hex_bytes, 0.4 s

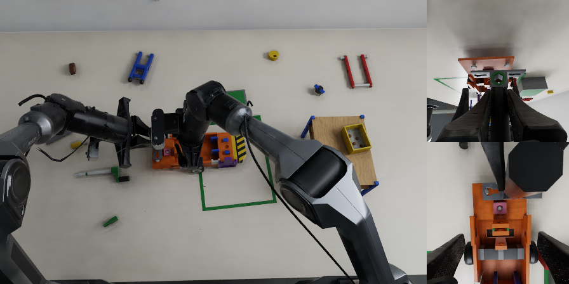R -71 797 342, -27 96 -2, -9 0 100, 96. L -148 770 350, 69 72 9, -10 -3 100, 22. Camera 850, 0 91 41, 100 0 0

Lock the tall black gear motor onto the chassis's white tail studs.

80080080080080080008B8047FF807800800800FFF
